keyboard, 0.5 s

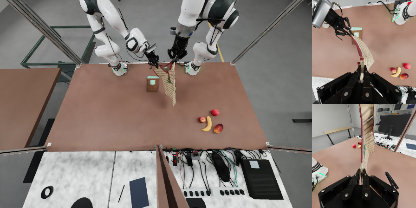R 21 679 644, 59 57 -57, -71 3 -70, 13. L 133 484 502, -8 99 -7, 100 8 2, 12. Camera 1040, 0 94 35, 100 0 0

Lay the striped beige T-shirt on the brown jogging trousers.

R> a13 r12 w11 i1 q2 j4 x12 L> a5 w21 i1 q7 j1 x12
